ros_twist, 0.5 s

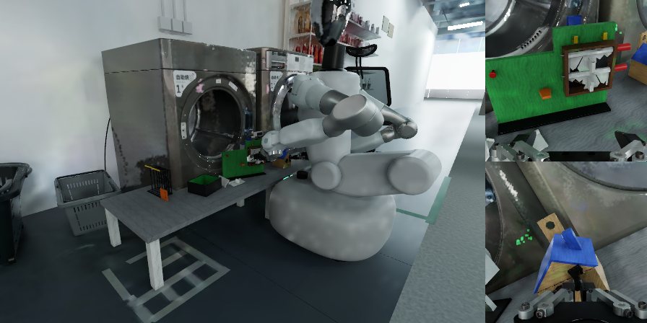R 310 -206 303, 94 17 -30, 2 -89 -46, 9. L 238 211 378, 69 -49 -54, -58 -82 0, 98. Camera -569 1156 758, 67 -68 -29, -71 -70 1

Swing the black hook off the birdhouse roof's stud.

right_twist: {linear: {x: -0.001, y: 0.015, z: -0.009}, angular: {x: -0.71, y: 0.00, z: 0.00}}
right_gripper: {position: 0.004}
left_twist: {linear: {x: 0.000, y: 0.000, z: 0.000}, angular: {x: 0.00, y: 0.00, z: 0.00}}
left_gripper: {position: 0.098}
